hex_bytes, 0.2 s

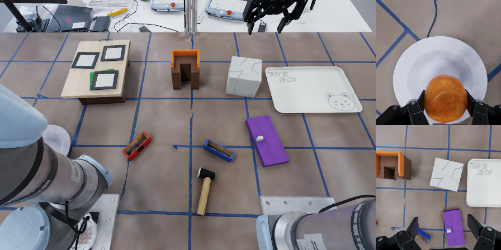R 218 367 520, -2 99 11, 100 1 7, 82. L -566 627 291, 0 100 0, 72 0 69, 61. Camera 725, -1 87 49, 100 1 0

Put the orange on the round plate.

8008008008008008000008008078047FE800809C10
